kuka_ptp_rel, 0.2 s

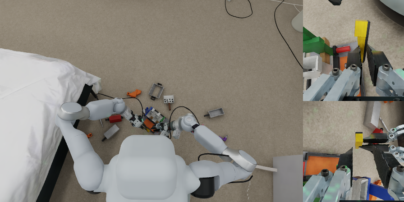R joints -45 39 -21 104 -39 33 -35, 295 -23 208, 0 74 -67, 39 62 68, 29. L joints -13 -56 94 -78 -19 -34 35, 310 28 161, -38 -63 -67, -70 67 -24, 11. Camera 43 -14 1495, 34 0 -94, 1 -100 0

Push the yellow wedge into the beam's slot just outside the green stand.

R: PTP_REL {A1 1.26, A2 1.40, A3 -2.44, A4 -0.96, A5 -1.08, A6 -1.39, A7 0.40}
R: GRIP(28.0)
L: GRIP(0.0)
